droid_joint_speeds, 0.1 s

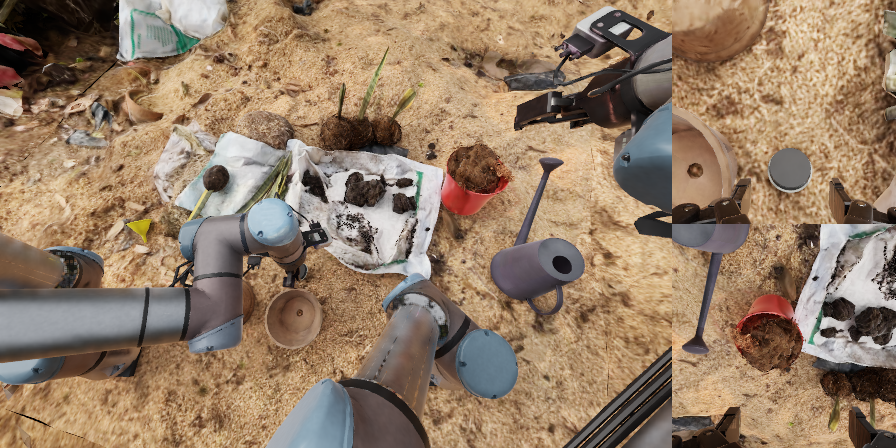R joints 45 -126 109 -94 -70 -42, 378 -496 436, 48 0 -88, -2 100 -1, 88. L joints 9 -75 114 -128 -91 13, 209 -48 81, -2 0 -100, 100 -5 -2, 65. Camera 46 -163 788, 38 2 -93, 2 -100 -1

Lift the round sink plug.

[0.00, 0.00, 0.00, 0.00, 0.00, 0.00, 0.00, 0.06, 0.14, -0.01, -0.09, -0.11, -0.08, 0.27]
